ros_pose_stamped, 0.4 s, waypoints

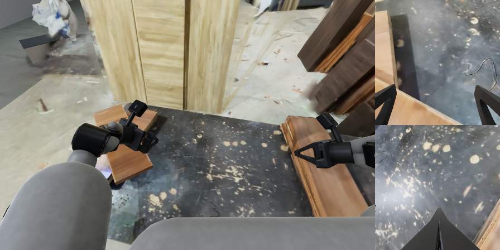R 401 -281 133, 47 57 -68, 44 -82 -37, 0. L 487 208 120, 57 -41 -71, -56 -83 3, 88. Base. Camera 64 62 608, 70 0 -72, 0 -100 -1
right_pose: {position: {x: 0.4015, y: -0.2806, z: 0.1327}, orientation: {x: -0.903, y: -0.157, z: -0.305, w: 0.260}}
right_gripper: {position: 0.0000}
left_pose: {position: {x: 0.4871, y: 0.2083, z: 0.1200}, orientation: {x: 0.887, y: -0.266, z: 0.357, w: 0.124}}
left_gripper: {position: 0.0883}
base: {forward: 0.0000, left: 0.0000, turn_left: 0.000}

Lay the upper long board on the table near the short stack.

right_pose: {position: {x: 0.3857, y: -0.3351, z: 0.1286}, orientation: {x: -0.910, y: -0.113, z: -0.310, w: 0.252}}
left_pose: {position: {x: 0.4411, y: 0.0632, z: 0.1221}, orientation: {x: 0.824, y: -0.440, z: 0.292, w: 0.205}}
left_gripper: {position: 0.0900}
base: {forward: 0.0000, left: 0.0000, turn_left: 0.002}
